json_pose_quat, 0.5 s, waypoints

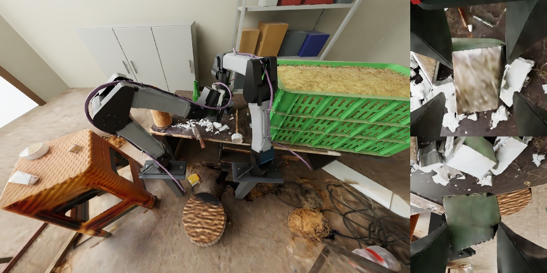R 310 -51 132, -9 0 -100, -42 -90 4, 40. L 273 -31 114, 76 -39 -52, -47 -88 -2, 59. Camera -248 -1 547, 65 5 -76, 4 -100 -3
{"right": {"position": [0.310, -0.051, 0.132], "rotation": [0.012, 0.975, -0.218, -0.045], "gripper": 0.040}, "left": {"position": [0.273, -0.031, 0.114], "rotation": [0.109, 0.844, -0.219, 0.477], "gripper": 0.059}}

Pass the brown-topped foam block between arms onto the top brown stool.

{"right": {"gripper": 0.037}, "left": {"position": [0.278, -0.032, 0.119], "rotation": [0.109, 0.844, -0.215, 0.480], "gripper": 0.060}}
